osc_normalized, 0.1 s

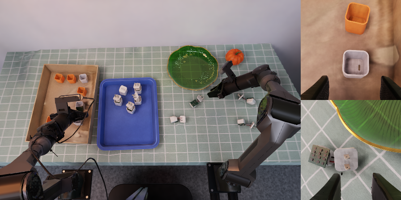R 344 -289 64, 4 61 -79, 68 -60 -43, 26. L 288 306 72, 61 -2 -80, 1 -100 4, 47. Camera -3 -2 900, 36 -1 -93, -4 -100 0

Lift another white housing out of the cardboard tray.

[-0.001, 0.033, -0.043, 0.015, 0.019, 0.012, 0.57, 0.028, 0.001, -0.055, -0.005, 0.043, -0.012, 0.14]
